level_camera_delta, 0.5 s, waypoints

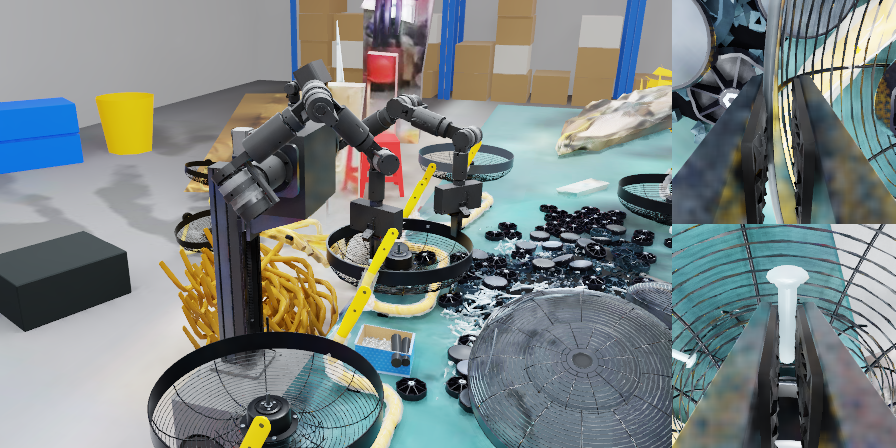R 114 726 1715, 0 100 1, -76 0 64, 5. L 386 723 1908, 0 100 0, -88 0 -47, 7. Base. Head 0 60. Camera 849, 0 34 94, 100 0 0

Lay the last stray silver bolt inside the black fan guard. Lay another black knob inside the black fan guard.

R500524500500500500495 L496502501500500501495 B500500500 E500500
